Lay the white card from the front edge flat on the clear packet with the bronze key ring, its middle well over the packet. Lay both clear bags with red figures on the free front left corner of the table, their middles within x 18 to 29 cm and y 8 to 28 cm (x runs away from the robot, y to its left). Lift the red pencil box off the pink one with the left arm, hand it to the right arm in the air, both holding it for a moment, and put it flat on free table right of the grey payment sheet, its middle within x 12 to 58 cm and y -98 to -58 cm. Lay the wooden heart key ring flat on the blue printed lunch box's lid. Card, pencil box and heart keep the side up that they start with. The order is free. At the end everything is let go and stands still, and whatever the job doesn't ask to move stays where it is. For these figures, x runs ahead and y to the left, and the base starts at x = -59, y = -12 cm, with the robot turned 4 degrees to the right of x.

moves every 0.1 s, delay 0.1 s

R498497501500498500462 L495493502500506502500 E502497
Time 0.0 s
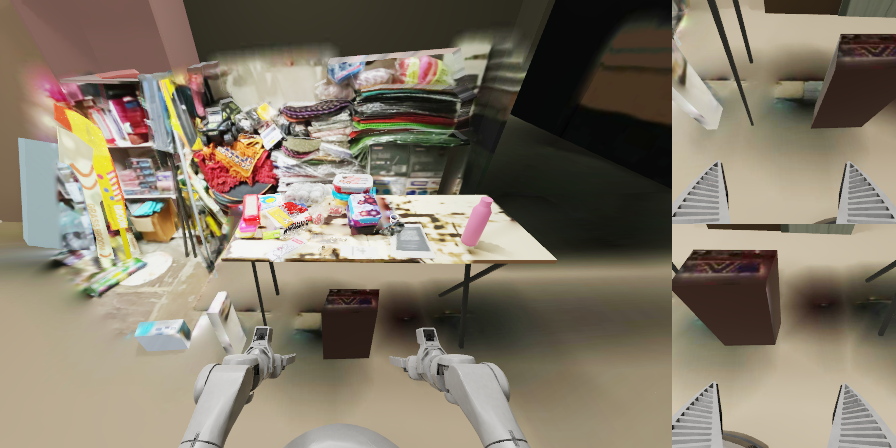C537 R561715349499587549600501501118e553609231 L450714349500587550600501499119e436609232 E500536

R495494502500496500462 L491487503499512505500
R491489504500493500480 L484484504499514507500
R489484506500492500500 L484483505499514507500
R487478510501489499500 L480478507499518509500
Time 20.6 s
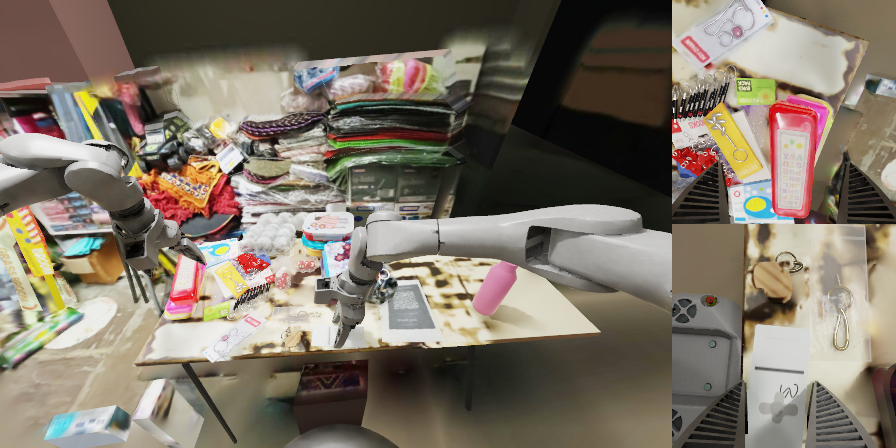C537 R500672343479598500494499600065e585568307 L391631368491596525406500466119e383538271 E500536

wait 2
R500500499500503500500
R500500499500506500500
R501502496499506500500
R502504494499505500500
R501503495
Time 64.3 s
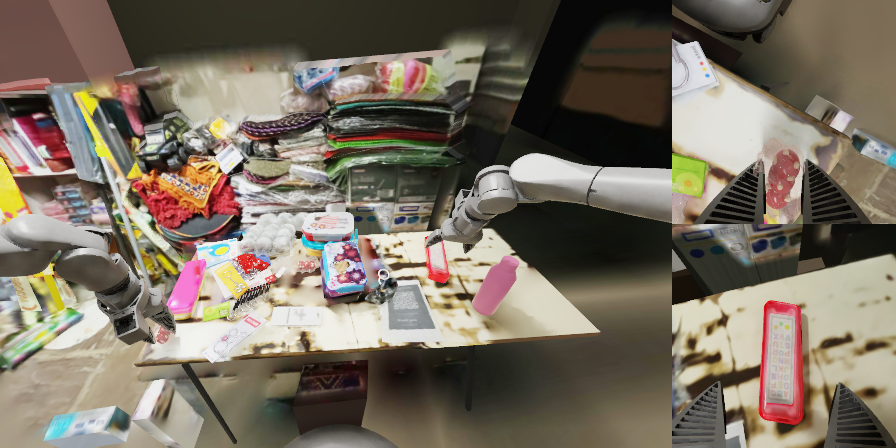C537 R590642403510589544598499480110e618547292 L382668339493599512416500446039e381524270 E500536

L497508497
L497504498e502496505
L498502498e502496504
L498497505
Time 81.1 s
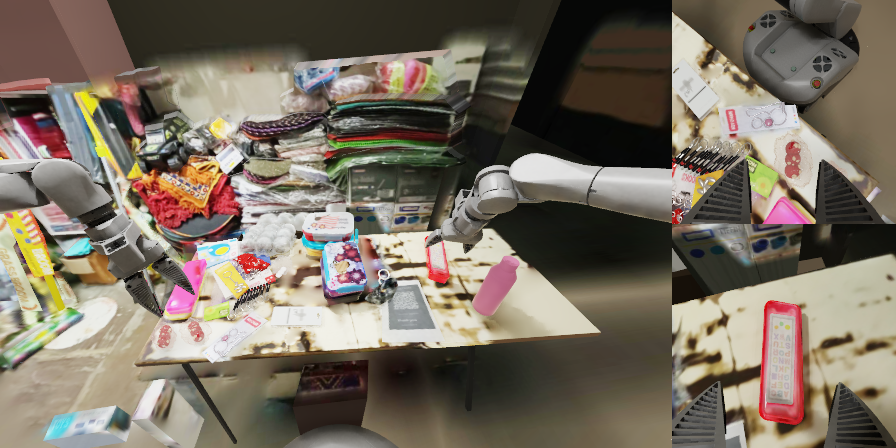C537 R590642403510589544598499480110e618547292 L400637344531594489431514430070e390526287 E500536

done
